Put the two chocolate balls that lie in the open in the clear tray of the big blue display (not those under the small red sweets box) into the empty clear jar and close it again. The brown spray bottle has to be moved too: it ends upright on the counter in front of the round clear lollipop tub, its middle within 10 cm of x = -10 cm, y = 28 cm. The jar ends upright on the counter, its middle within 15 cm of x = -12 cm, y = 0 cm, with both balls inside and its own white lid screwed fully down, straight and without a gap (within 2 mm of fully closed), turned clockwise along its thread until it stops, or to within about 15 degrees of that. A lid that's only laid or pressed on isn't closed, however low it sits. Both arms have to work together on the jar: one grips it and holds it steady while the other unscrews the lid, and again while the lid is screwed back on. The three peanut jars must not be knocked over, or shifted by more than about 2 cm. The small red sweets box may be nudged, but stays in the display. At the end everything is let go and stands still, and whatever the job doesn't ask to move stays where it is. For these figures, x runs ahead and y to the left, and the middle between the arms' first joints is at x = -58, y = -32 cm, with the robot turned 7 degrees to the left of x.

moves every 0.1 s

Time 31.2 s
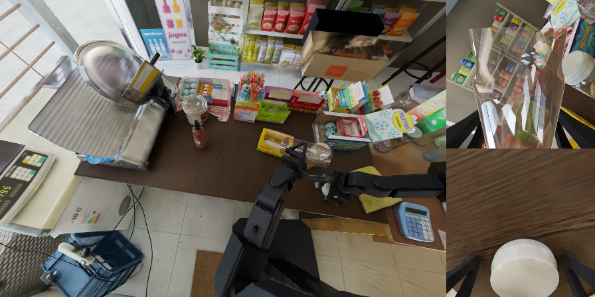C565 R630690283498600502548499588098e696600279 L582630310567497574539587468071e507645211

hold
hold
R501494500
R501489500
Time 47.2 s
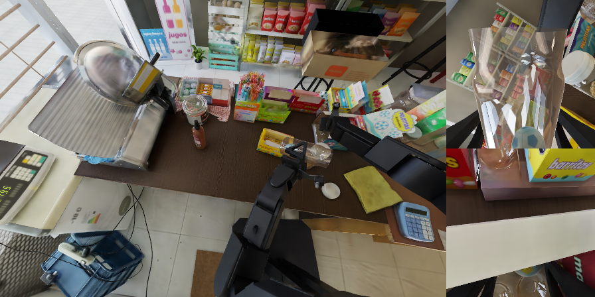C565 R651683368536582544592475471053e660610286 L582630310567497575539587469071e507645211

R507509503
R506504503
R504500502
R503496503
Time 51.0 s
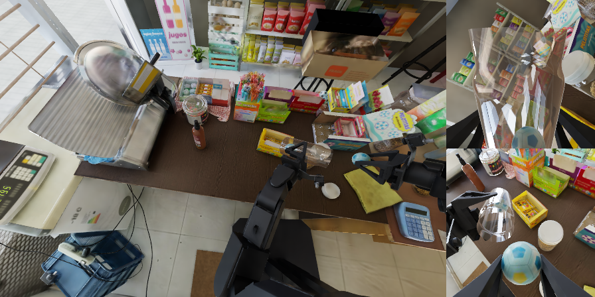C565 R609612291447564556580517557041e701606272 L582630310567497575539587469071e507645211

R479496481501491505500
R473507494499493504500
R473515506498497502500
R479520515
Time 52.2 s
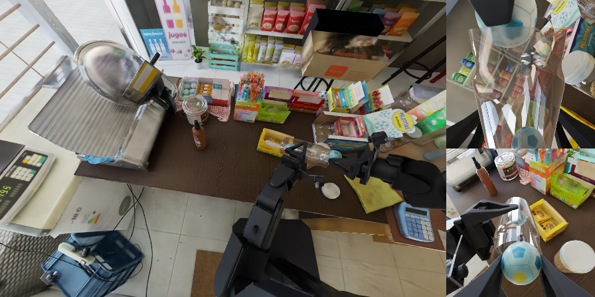C565 R593619297440560553575519563041e691615273 L582630310567497575539587469071e507645211

R497506498
R497506498
R497506498
R497506499
R497504499
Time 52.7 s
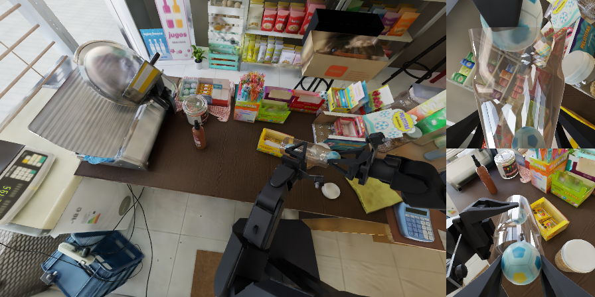C565 R593620297440561552575520563041e691615272 L582630310567497575539587469071e507645211

R498501499
hold
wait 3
R499503499
R498505498
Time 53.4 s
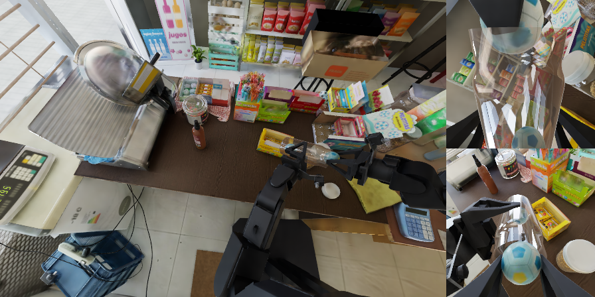C565 R592620296440561552575521563041e690616272 L582630310567497575539587469071e507645211

R499505498500500500514
R499502500500500499510
R500501500500500499506
hold
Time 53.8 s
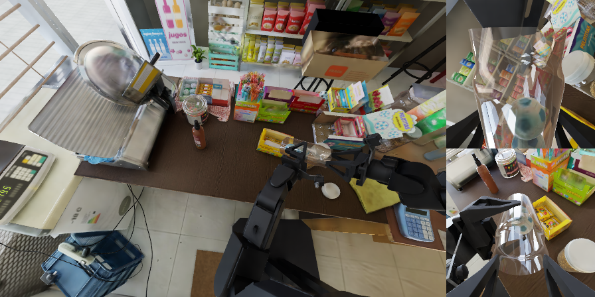C565 R592621296440561551575521563051e690617272 L582630310567497575539587468071e507645211

hold
hold
R507495495
R513491489
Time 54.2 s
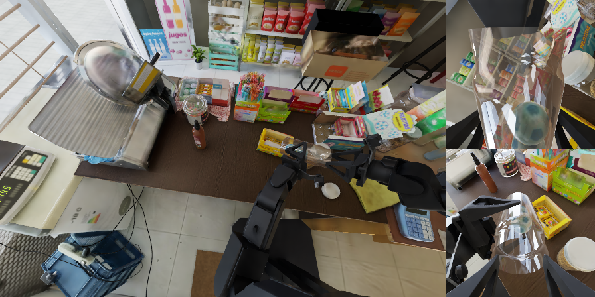C565 R593621295440561551575521562051e690616272 L582630310567498574538587468071e507645211

R522483482
R530479479
R531490483500497496540
R526503488498495492540
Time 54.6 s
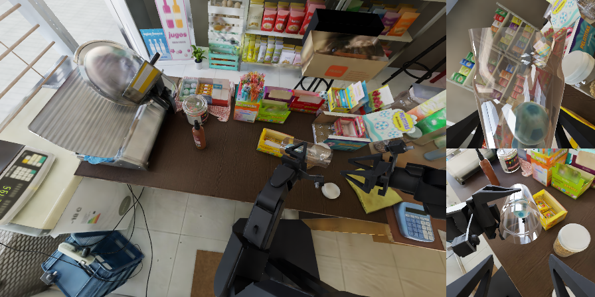C565 R601618288441564548574520564075e697613270 L582630310567498574538587468071e507645211

R529521495495494486534e530487488
R530532497493491482515e531483487
R534538503492493480506
R536541507492494479500
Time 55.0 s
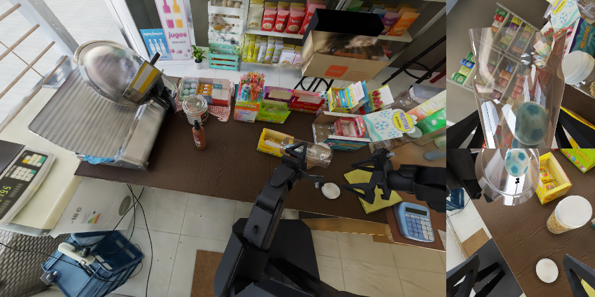C565 R610630284452582531566511574098e706607266 L582630310567498574538587468071e507645211

R535541505492494479500
R536543504491494478500
R534542503491493478500
R535541504492493479500e504476510
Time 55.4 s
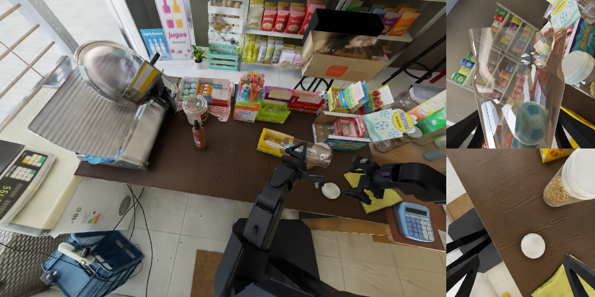C565 R620647282474596514557504582098e710602267 L582630310567498574538587468071e507645211

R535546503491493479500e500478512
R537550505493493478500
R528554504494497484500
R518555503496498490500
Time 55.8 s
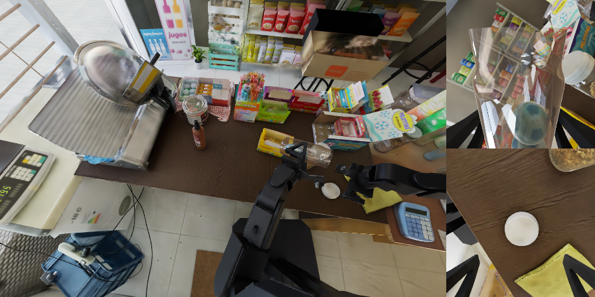C565 R632666283496600503549499587098e708598270 L582630310567498574538587468071e507645211

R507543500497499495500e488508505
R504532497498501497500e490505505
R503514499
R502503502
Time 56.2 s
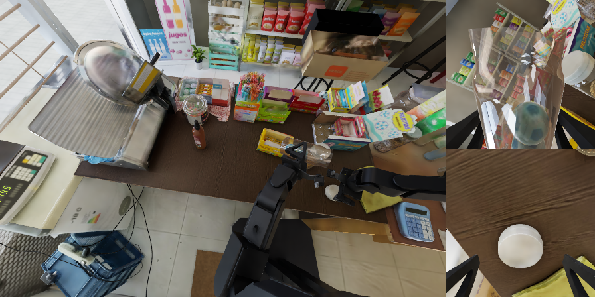C565 R633677282500600501548500588098e705601272 L582630310567498574538587468071e507645211

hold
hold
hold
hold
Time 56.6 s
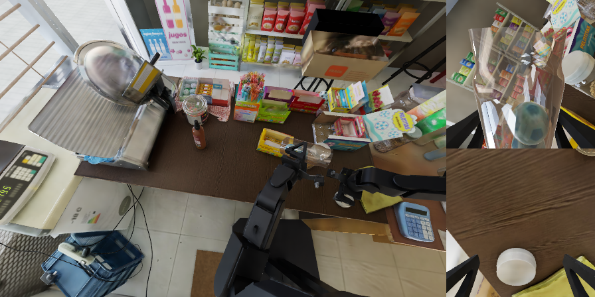C565 R633677282500600501549500587098e705601272 L582630310567498574538587468071e507645211

hold
hold
R508500495
R516501490
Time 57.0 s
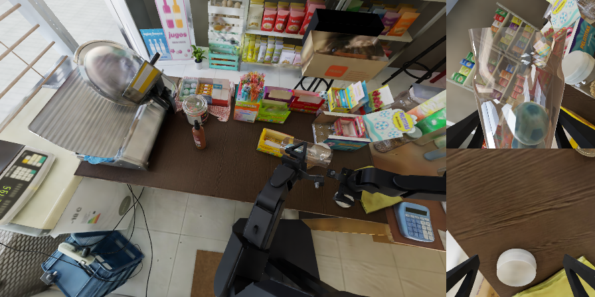C565 R633677282499600501548499588098e706600271 L582630310567498574538587468071e507645211

R530502480
R540502473
R532510473
R519516480
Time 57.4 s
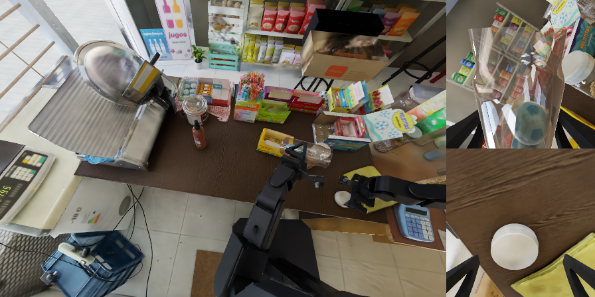C565 R644680275499600502549498587098e714598264 L582630310567498574539587468071e507645211

R508519490
R506521495
R507520498
R504517497
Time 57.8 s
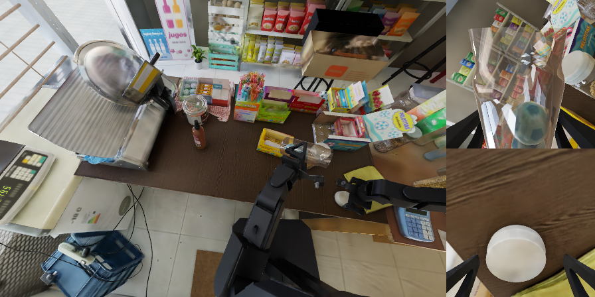C565 R646686274499600502549499587098e714601263 L582630310567498574539587468071e507645211

R500514496
R499513497
R500509496
R500506496
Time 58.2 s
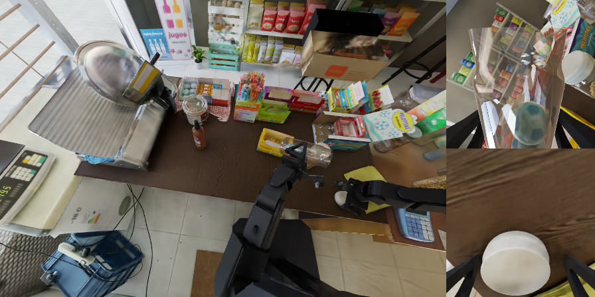C565 R646689274500600502549499587098e713602263 L582630310567498574538587468071e507645211

R499503496
R499503496
R499503497
R499503497
R500502497499499500460
R500501498500499500460
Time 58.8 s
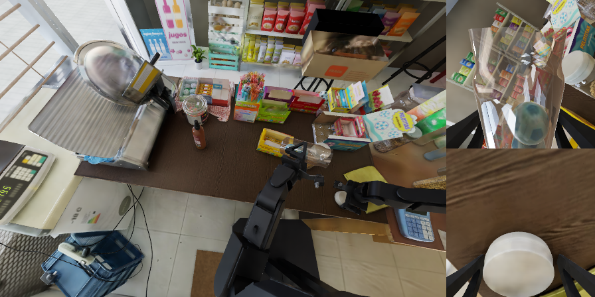C565 R646690273500600501549499587085e713603263 L582630310567498574539587468071e507645211

R500500499500500500460
R501500500500501500460
R501500500500501500460
R501500500500500500460
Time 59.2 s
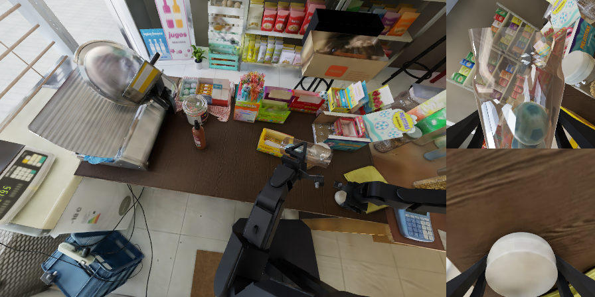C565 R646690273500600501548499588072e713603263 L582630310567498574539587468071e507645211

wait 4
R501490500
R501480500
R495458502502499503490
R493439506505499505490
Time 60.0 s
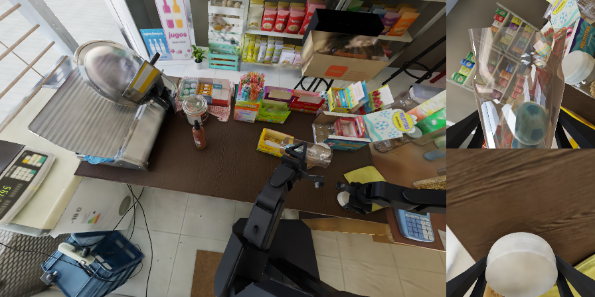C565 R645682272500600501548499588072e714600263 L582630310567498574539587468071e507645211

R482431512511497511490
R472432511515495515490
R467437509517494517490
R465439510518493519490e508494493
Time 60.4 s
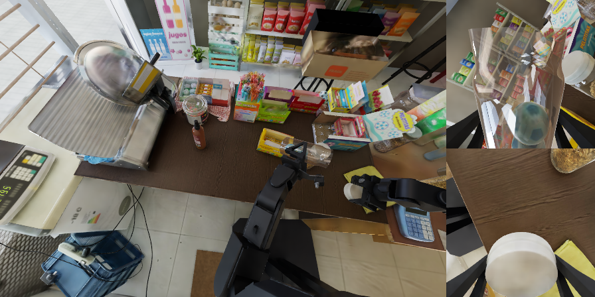C565 R634659277481596521543490589072e718594262 L582630310567498574539587468071e507645211

R466440510519494518490e506498494
R467442508518495518490
R465445503517493518490
R463443506518493518490
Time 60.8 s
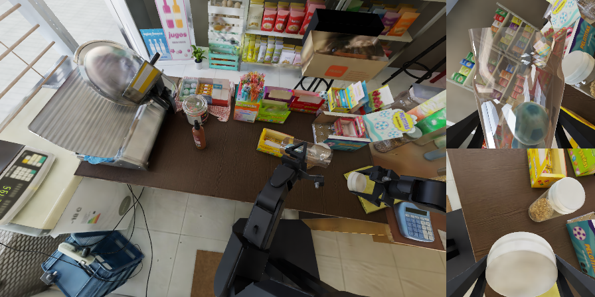C565 R621639282459581542542476587072e718594262 L582630310567498574539587468071e507645211

R460442506518492519490
R460440507520492519490e487509509
R467448507517493515490e487511508
R469458504513494514490
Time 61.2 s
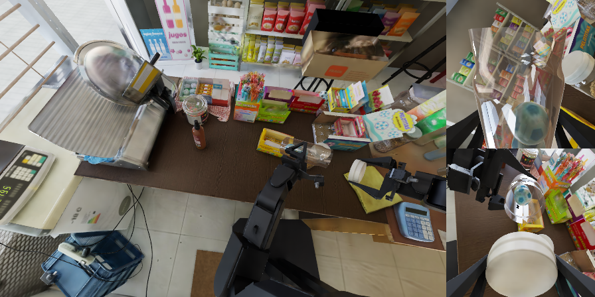C565 R607619287439557556541463583072e713597266 L582630310567498574539587468071e507645211

R473479508508496509490
R475496512504498505490
R480506517
R484510515
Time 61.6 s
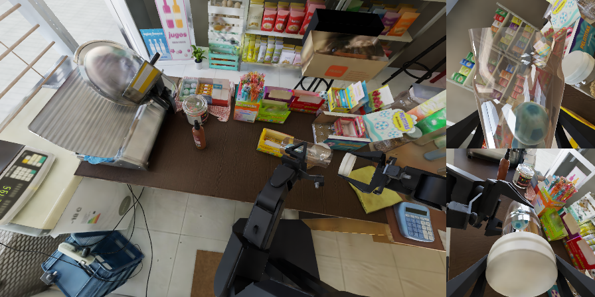C565 R598617291434549557542461582072e706601270 L582630310567498574539587468071e507645211

R488509512
R489508509
R494505505
R497502501
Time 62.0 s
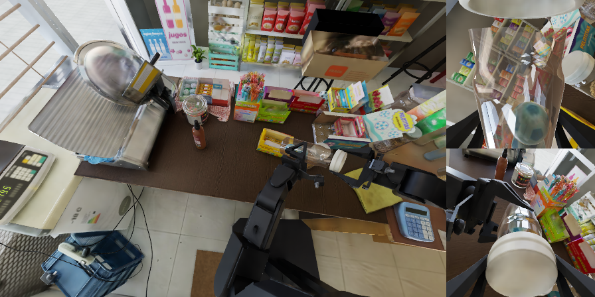C565 R595619295434549558542461582072e703602272 L582630310567498574539587468071e507645211

hold
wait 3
R496502502
R493503505
R491506508
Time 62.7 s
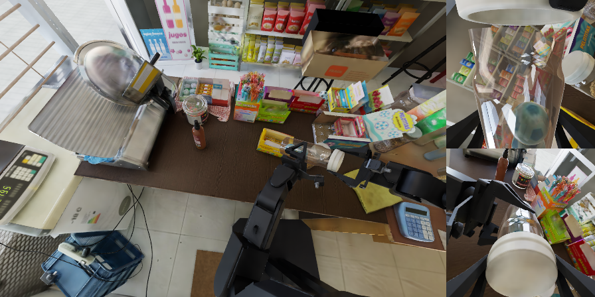C565 R594620295434549557542460582072e702603273 L582630310567497574539587468071e507645211

R490507509
R491508509
R491508510
R492508509
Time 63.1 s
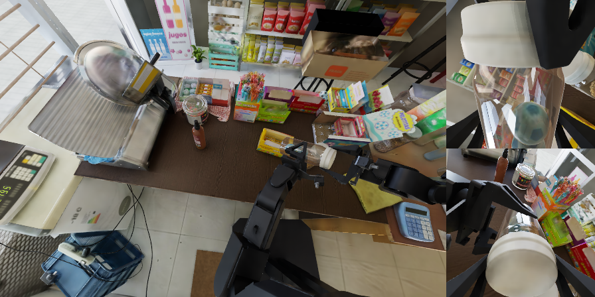C565 R590622298434548557541460582072e698604275 L582630310567498575539587468071e507645211

R492508509
R496505506
R498504504 L502498498
R499503503 L504497497
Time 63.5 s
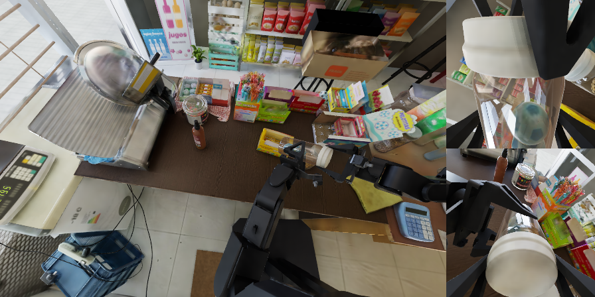C565 R588623300434548557541460582072e697605275 L580631311566498575538587469071e507645211

R499503503 L504497497
R499503503 L504497497
R499502502 L503497497
R500502502 L504496497
R499502502 L504496498
R499502502 L504497497
R499502502 L503497497
R499502502 L503497497
R499502502 L504497498
R500502502 L504497498
R500502502494504504490 L503497497
R500502502489508508490 L504497497
R499502501482513514490 L504496498
R499501501477516518490 L504496498
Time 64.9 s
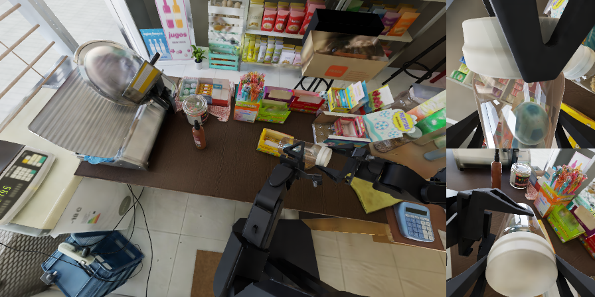C565 R588624300434549557557484581072e695612272 L580631311565499576538587468071e507645211

R500501501476518519490 L504496497
R500500501476518519490 L504496497
R501499501476518520490 L504496497
R502498500476518520490e479540471 L504495497
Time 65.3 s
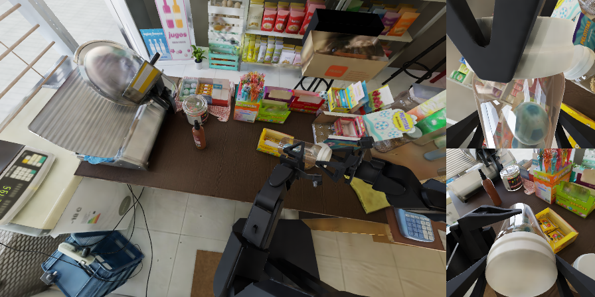C565 R588624300434549557574528562072e688626264 L580631311566499575538587468071e507645211

R503498499476518520490e475540469 L504495498
R503497500475519521490 L503495498
R503497500476518520490 L502496499
R503497500476518520490 L501497499
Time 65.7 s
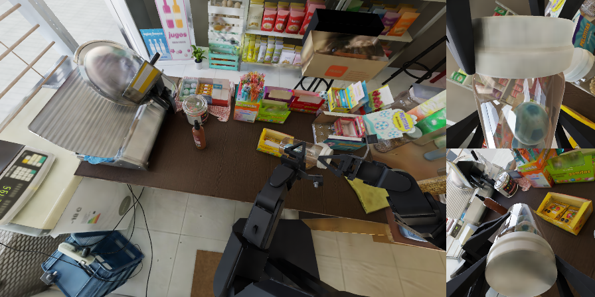C565 R589624299434549557571566525072e676640253 L581631311566499575538587468071e507645211

R503498501476518520490 L501498500
R503498501475519520490
R502499502480515516490
R501498502486511513490e466514478 L498497501
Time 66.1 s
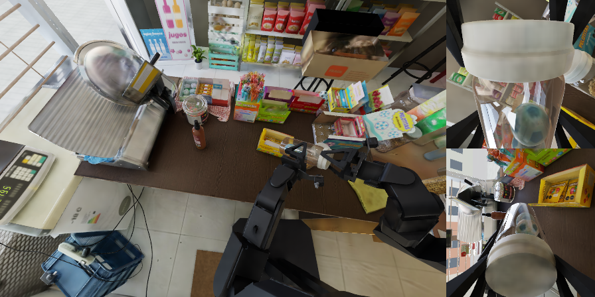C565 R589623299434550557554583490071e661648245 L582631310567498574538587468071e507645211

R502499501492506507490e480508485 L499499501
R501501501496503504460 L498501502
R501501502498501501460 L498501502
R502502502498501501460 L498501502
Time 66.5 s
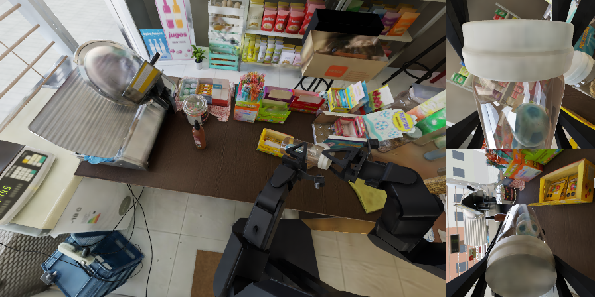C565 R589623299434549558550585485070e657649242 L582630310567498574538587468071e507645211

R501501502 L498501502
R501501502 L498501502
R501501501 L498501502
L499501501
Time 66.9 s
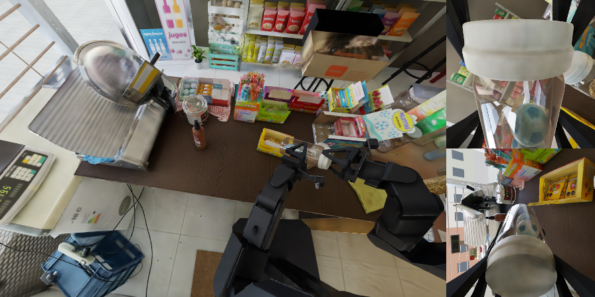C565 R589623299434549557550585484070e657650242 L582630310567498574538587468071e507645211

hold
hold
hold
R501501500500501500526
R501501500500501500526
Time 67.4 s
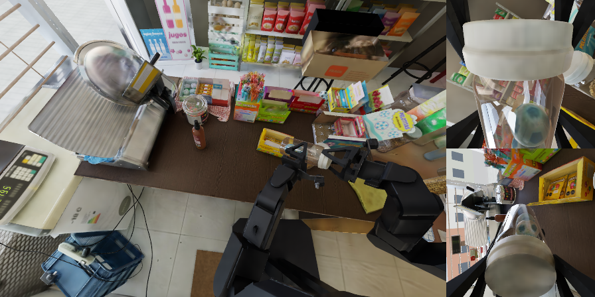C565 R589623299434549557549585482081e656650242 L582630310567497574539587469071e507645211

R501501500500500500523
R500498500502499499505 L499506501
R501497500 L499506501
R501497500 L498505501
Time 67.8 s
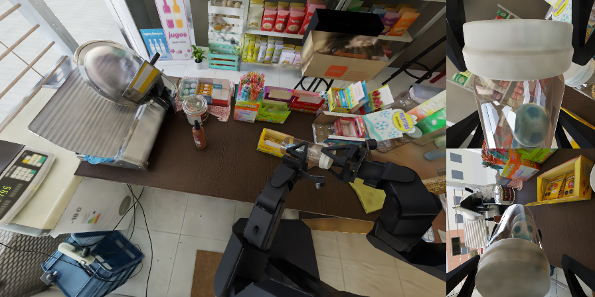C565 R589624299435550557548585481094e656650241 L582629310567496574539587469071e507645211

R500497499 L498505502
R507493494 L498504501
R515488489 L499503501
R524480485503500500500
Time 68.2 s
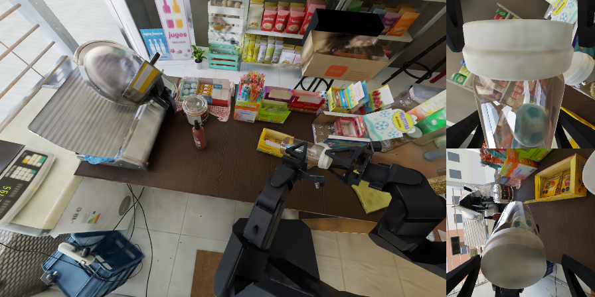C565 R593623296435551556549585479094e658649243 L582630310567497574539587468071e507645211

R526476482503500500500
R522477483504499500500 L491506498497497495490
R514483483502497501500 L483511496495494489490
R509492491 L472520494492491483490
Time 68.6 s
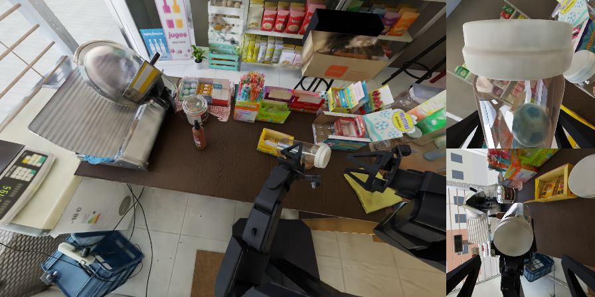C565 R601615290435550558549585482094e662647246 L578630310564494577546583469071e508645208

R501498496 L470527492489490480490
L466528494489488480490
L467526496490488480490
L468526500490488480490
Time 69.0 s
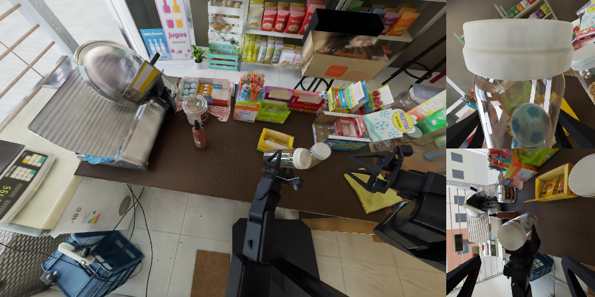C565 R601615290435549557549585482094e662647246 L565641308548489587575557466071e514647194

L469526503490488480490
L469526508490488480490
L470526511490489479490
L471526515490489480490
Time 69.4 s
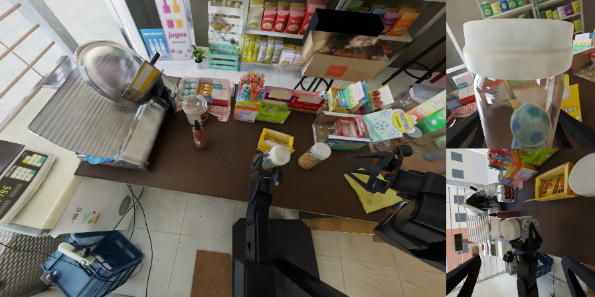C565 R601615289434550557549585482094e662647246 L553651311530492595593526473071e521649191

L472526518490489481490
L476524520493490483490
L479524519495491485490
L488529511497495491490
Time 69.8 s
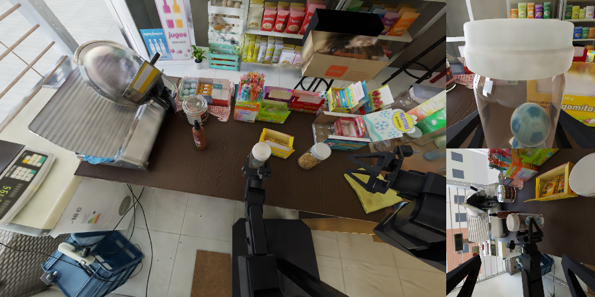C565 R601615289434549557549585482094e662647246 L544662317516498599599502484071e526652194

L496532506499498497490
L500524504
L503515504
L504506505
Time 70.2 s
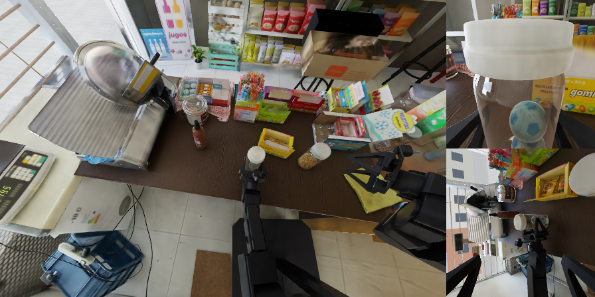C565 R601615289434549557549585482094e662647246 L542671317514499599599500486071e527652195

L505508505
L505507503
L506505502
L506505502
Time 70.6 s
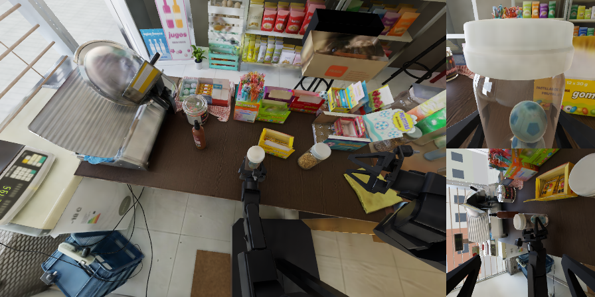C565 R601615289434549557549585482094e662647246 L542671318514497599599501486071e527652196

L506505501
L506505502
L505504501
L504504500
L503504499
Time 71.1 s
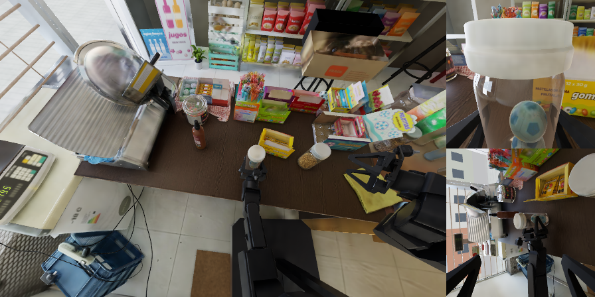C565 R601615289434549557549585482094e662647246 L542671319514497599599500486071e527652197

L503504499
L502504499
L501504499
L501504499
L501504498
L501504498
L500503499
L500502500
L500502499
L501503499
L500503499
L500502500
L500502499
L500502499
L500502500
hold
L500502500
